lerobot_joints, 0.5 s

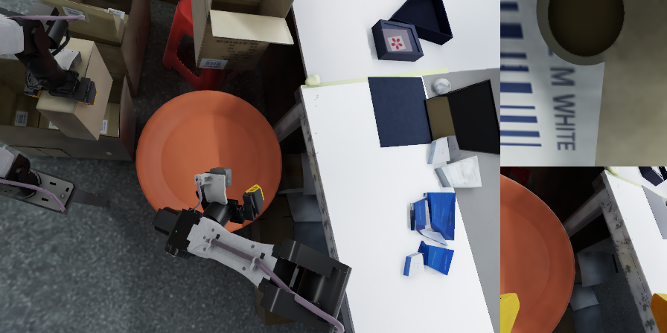R joints 85 92 42 -64 57 73, 151 -159 92, 81 -30 -50, 10 -77 62, 94. L joints 5 96 49 -49 5 -7, 235 318 15, -10 -9 -99, 23 -97 6, 85. Camera 36 -60 810, 24 -15 -96, 31 -93 22
{"right_j1.pos": 85.0, "right_j2.pos": 92.0, "right_j3.pos": 41.5, "right_j4.pos": -64.5, "right_j5.pos": 56.9, "right_j6.pos": 73.0, "right_grip.pos": 100, "left_j1.pos": 4.9, "left_j2.pos": 96.4, "left_j3.pos": 49.0, "left_j4.pos": -48.7, "left_j5.pos": 4.8, "left_j6.pos": -7.3, "left_grip.pos": 90}

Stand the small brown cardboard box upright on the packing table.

{"right_j1.pos": 95.7, "right_j2.pos": 115.8, "right_j3.pos": 51.3, "right_j4.pos": -71.1, "right_j5.pos": 58.8, "right_j6.pos": 94.4, "right_grip.pos": 100, "left_j1.pos": -6.0, "left_j2.pos": 96.4, "left_j3.pos": 53.1, "left_j4.pos": -49.8, "left_j5.pos": 16.3, "left_j6.pos": -14.3, "left_grip.pos": 82}
